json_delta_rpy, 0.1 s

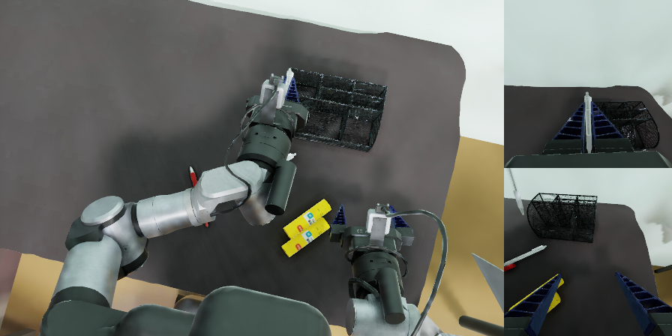R 335 -216 90, 79 14 -60, 18 -98 1, 103. L 546 9 195, 93 -8 -36, -3 -99 12, 13. Camera 191 5 1278, 15 3 -99, 22 -98 0

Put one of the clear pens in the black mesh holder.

{"left": {"position": {"x": -1.0, "y": -1.0, "z": -9.4}, "rotation": {"roll": -1.0, "pitch": -2.9, "yaw": 1.0}, "grip": 0.00}}
